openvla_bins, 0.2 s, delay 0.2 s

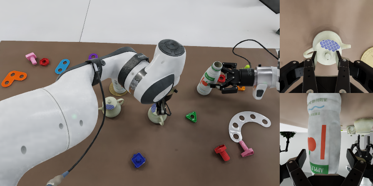R 313 -69 794, -92 -3 38, -24 84 -50, 88. L 79 59 744, 0 51 86, -3 -86 51, 41. Camera 762, 0 -51 -86

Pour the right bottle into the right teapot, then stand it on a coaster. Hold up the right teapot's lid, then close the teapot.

127 127 129 129 127 128 255 128 128 128 128 128 128 122
